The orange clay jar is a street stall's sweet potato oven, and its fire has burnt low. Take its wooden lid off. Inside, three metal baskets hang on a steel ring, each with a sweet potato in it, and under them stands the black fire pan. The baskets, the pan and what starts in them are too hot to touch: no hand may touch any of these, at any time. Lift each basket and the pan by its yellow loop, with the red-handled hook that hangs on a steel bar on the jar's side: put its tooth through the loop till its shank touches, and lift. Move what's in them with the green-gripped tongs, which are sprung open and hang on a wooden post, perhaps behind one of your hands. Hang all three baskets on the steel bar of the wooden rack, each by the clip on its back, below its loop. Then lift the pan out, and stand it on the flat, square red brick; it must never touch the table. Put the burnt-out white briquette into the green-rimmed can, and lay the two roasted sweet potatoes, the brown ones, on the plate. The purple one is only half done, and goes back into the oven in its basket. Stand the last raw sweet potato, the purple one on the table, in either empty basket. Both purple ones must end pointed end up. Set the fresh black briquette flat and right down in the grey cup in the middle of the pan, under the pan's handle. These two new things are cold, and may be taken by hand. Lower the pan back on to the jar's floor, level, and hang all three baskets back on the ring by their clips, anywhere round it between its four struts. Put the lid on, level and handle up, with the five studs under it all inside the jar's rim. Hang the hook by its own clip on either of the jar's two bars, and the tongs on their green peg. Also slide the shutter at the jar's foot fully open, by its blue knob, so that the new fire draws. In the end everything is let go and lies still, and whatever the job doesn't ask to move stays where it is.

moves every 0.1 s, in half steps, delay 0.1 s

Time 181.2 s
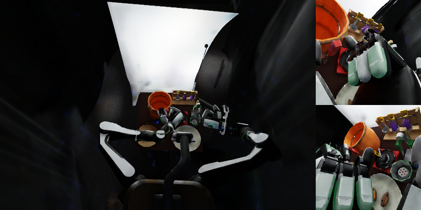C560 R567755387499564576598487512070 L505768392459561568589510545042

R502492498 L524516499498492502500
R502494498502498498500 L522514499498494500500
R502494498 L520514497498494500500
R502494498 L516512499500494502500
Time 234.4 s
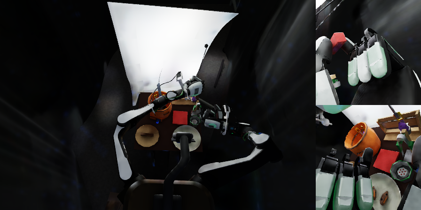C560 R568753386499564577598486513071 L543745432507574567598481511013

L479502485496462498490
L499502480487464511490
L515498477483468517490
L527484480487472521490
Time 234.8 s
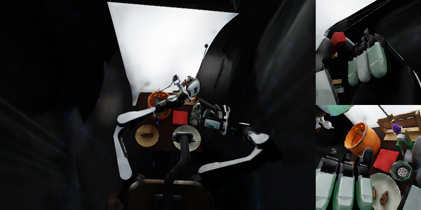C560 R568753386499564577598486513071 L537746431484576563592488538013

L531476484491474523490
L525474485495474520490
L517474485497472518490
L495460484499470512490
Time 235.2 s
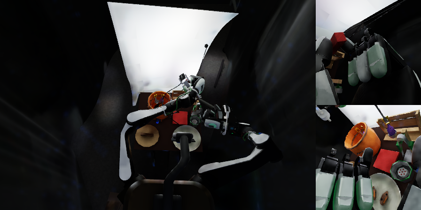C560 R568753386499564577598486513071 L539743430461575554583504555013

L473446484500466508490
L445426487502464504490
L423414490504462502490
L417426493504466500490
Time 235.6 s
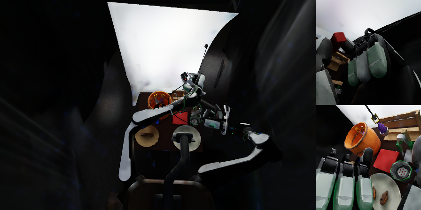C560 R568753386499564577598486513071 L530732426447573542568507573013

L421444493502470500490
L427460492500474498490
L454474497502484498490
L448482497502484500490
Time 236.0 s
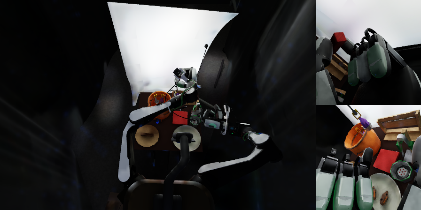C560 R568753386499564577598486513071 L517724425440573532554507584013

L434488496502480500490
L421490493500474500490
L438490500500480500490
L438494500502482500490
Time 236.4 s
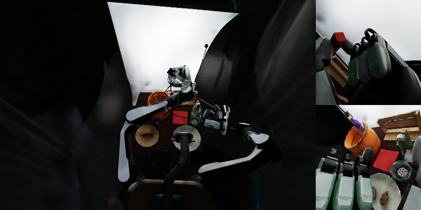C560 R568753386499564577598486513071 L506722424436573523542508590013

L432498496502480500490
L419500493502476500490
L440500496502482500490
L436502498502482502490
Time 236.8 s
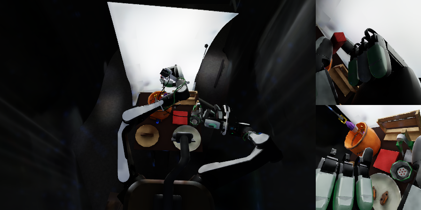C560 R568753386499564577598486513071 L495723422434573516530507595013

L432506494500478500490
L440506494500480500490
L448518497500484500490
L456524499502488500490
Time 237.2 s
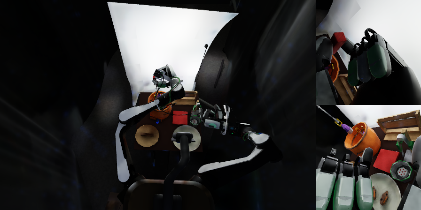C560 R568753386499564577598486513071 L485724421433574508519507598013

L466524498502492502490
L480526499
L490524501
L494522502
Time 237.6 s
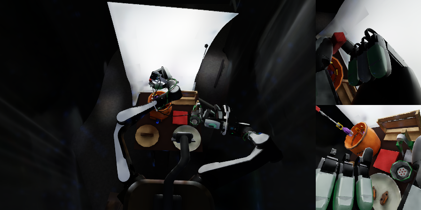C560 R568753386499564577598486513071 L481729420432573505515507599013

L496518502
L496510502
L496508502
L498510502
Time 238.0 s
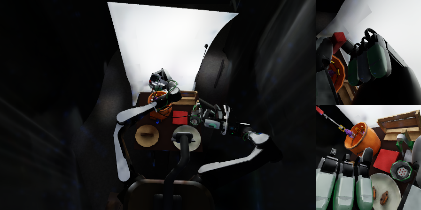C560 R568753386499564577598486513071 L481732420432573506515507599013

L498510502
L498508502
L496504502
L496504502
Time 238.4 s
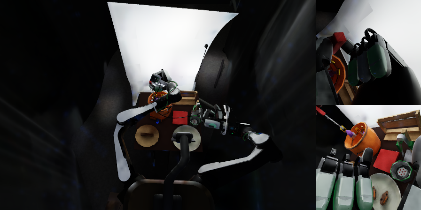C560 R568753386499564577598486513071 L481734421432573506515507599013

L496502500
L498502500
hold
hold
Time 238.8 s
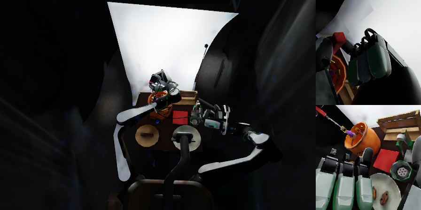C560 R568753386499564577598486513071 L481735421432573506515507599013

L498498502
L498498502
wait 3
L500518500
L500538500500500498490
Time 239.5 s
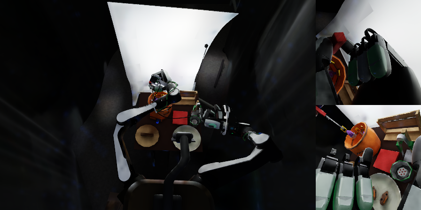C560 R568753386499564577598486513071 L480735421432573507515505599013

L498550500
L496554500498498500490
L492542502
L488528503
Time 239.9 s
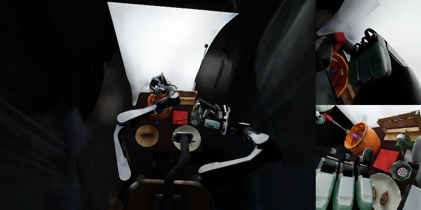C560 R568753386499564577598486513071 L480745421433574506515506599013

L482518503
L476514503
L480516503
L486518501
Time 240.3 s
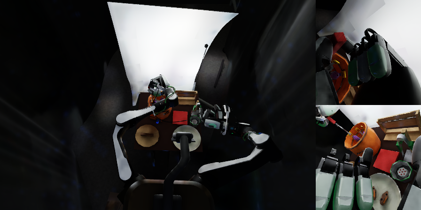C560 R568753386499564577598486513071 L477748421433574505515506599013

L492520500
L496520500
L498514500
L498512500
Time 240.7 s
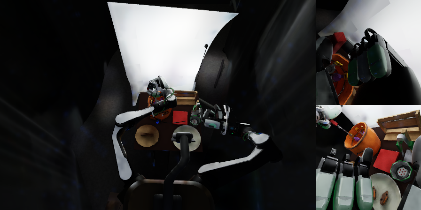C560 R568753386499564577598486513071 L476752421433574505514506599013

L500512500
L500514500
L500512500
L500510500
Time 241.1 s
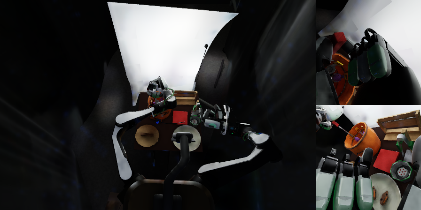C560 R568753386499564577598486513071 L476753422433574506515506599013

L500508498
L500506500
L500504500
hold
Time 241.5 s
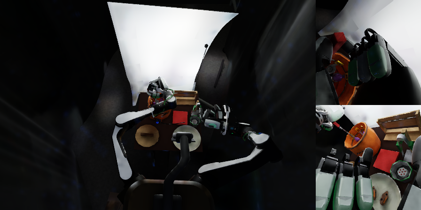C560 R568753386499564577598486513071 L476754422433574506515506599013

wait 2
L508502498
L518502495
L524498495
L530494496
L530472496
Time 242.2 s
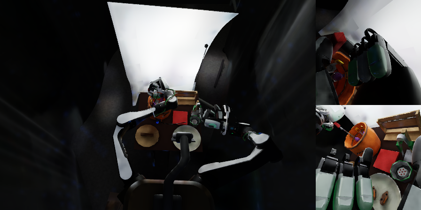C560 R568753386499564577598486513071 L479754421433574505514506599013

L526450496
L525430488502506500490
L525428479504510500490
L540450462502518500490
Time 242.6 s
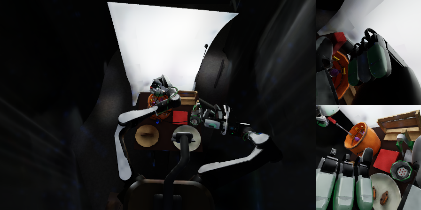C560 R568753386499564577598486513071 L483744419432573507517506598013

L549472449502524502490
L542486457500520502490
L541496455500522502490
L543500449502526504490
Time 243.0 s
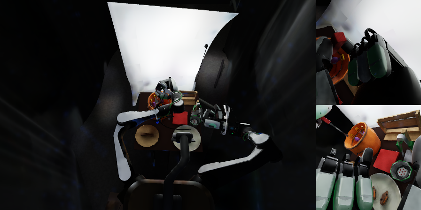C560 R568753386499564577598486513071 L491740411433572517530505595013

L543500449502526504490
L545508449502528504490
L547516445504532504490
L539518452502528502490
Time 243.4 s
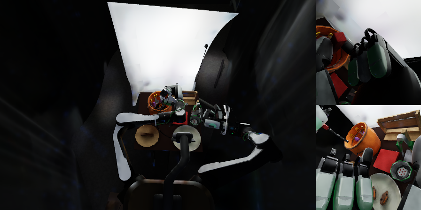C560 R568753386499564577598486513071 L500740401436569532548504588013

L536534458500530502490
L532548462502532504490
L520540471502524504490
L513554479500524504490
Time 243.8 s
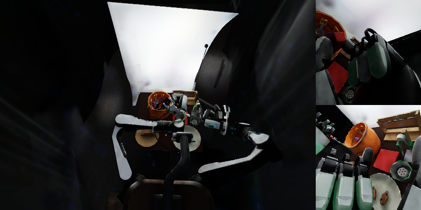C560 R568753386499564577598486513071 L507748394442568545564504577013

L509562487502526504490
L505566488500524506490
L501574490496522506490
L500566496498522504490
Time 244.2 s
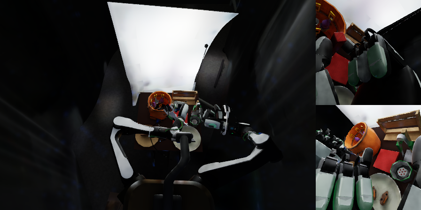C560 R568753386499564577598486513071 L510759391449566555575504565013

L496556498500520504490
L494548500500514504490
L492538502500510504490
L492530504500508502490
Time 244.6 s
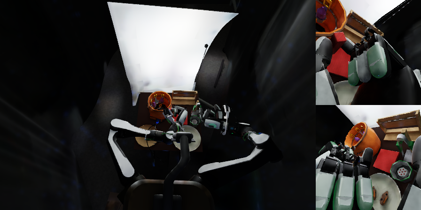C560 R568753386499564577598486513071 L510768391455565561583505556013

L492524506500506502490
L492518506500504502490
L494512506
L496512504500504502490
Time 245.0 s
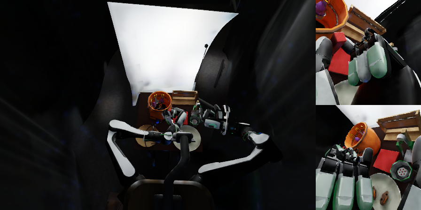C560 R568753386499564577598486513071 L510772392456565562584506553013

L496512504
L494510504
L494508502498502500490
L496506502
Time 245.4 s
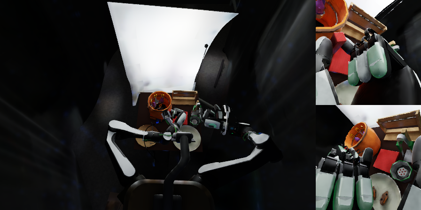C560 R568753386499564577598486513071 L509774392457565563586506551013

L496504502
L496504502500502502490
hold
L496502500
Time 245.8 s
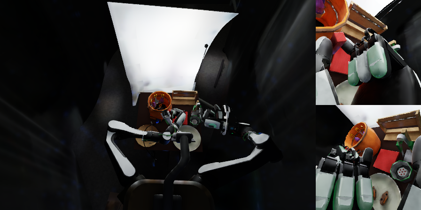C560 R568753386499564577598486513071 L509775392458565563586507550013

hold
hold
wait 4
L495500510
L491502519
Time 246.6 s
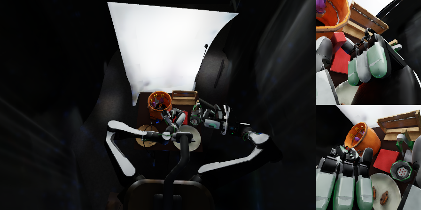C560 R568753386499564577598486513071 L509775393458565563586507550013

L485504525
L483504525
L489502517
L496508508502500498490
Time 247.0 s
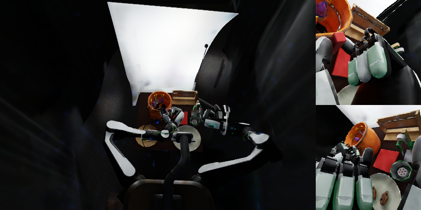C560 R568753386499564577598486513071 L506776397458565563586507550013

L504512502
L504514500
L502514500
L502514502
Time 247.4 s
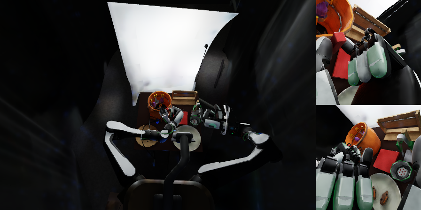C560 R568753386499564577598486513071 L507777397459565564586506550013

L500514500
L502512500
L502506500
L502504500
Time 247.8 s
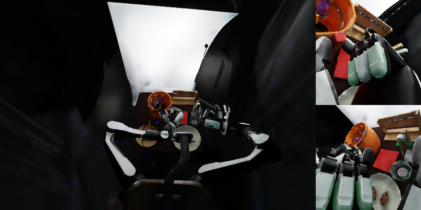C560 R568753386499564577598486513071 L506779397459565564586506550013

hold
hold
L502502500500500500536
L504502500500500500536
L502500500498500500526
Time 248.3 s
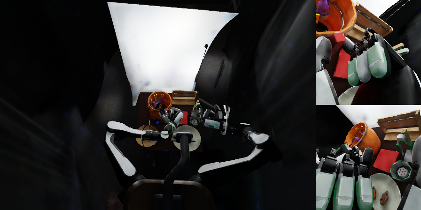C560 R568753386499564577598486513071 L506779397458564564586506550027

L502502498498500500516
L502500498500500500510
L500500500500500500508
L502500500500500500506
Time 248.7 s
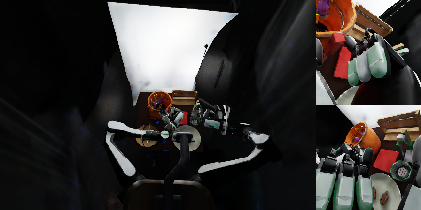C560 R568753386499564577598486513071 L507779397458565564586506550038

L500500500500500500505
L500502498500500500505
L500502500500500500505
L500500500500500500505
L500500500500500500505
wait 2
L509476485
L518450473
L512430469500494492505
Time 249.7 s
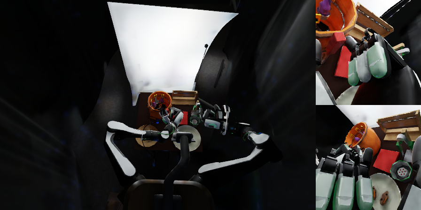C560 R568753386499564577598486513071 L507776395456564563585508551039

L498424470499488486505
L472444468493478484505
L454466465489472483505
L438484464487468483505
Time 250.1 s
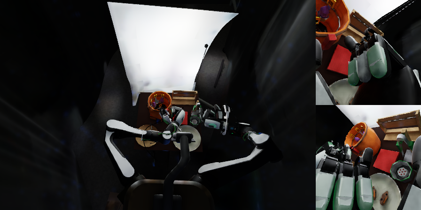C560 R568753386499564577598486513071 L505766389457572555579501561040

L432494460487468485505
L452496475493478490505
L454504475494480492506
L446514467489474489505
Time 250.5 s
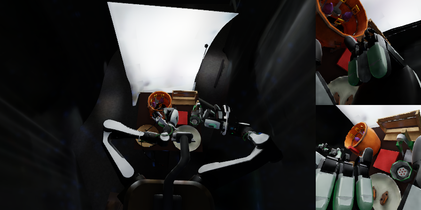C560 R568753386499564577598486513071 L495766382455579541567500574040

L452512473492478492505
L455520477492478492505
L450536471487472487505
L448552471485466485506
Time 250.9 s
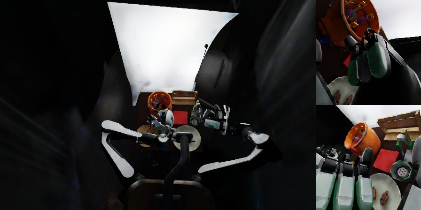C560 R568753386499564577598486513071 L486771377457586527554500584041

L451558477485466487506
L467536488492480494505
L475540489492482494505
L477556485489476489505
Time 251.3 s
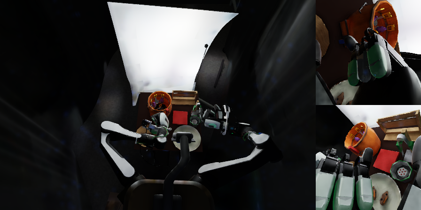C560 R568753386499564577598486513071 L480779373462591513539503592042

L479550487490480495505
L477548489490482497506
L483546491492482492505
L481544491494482492505
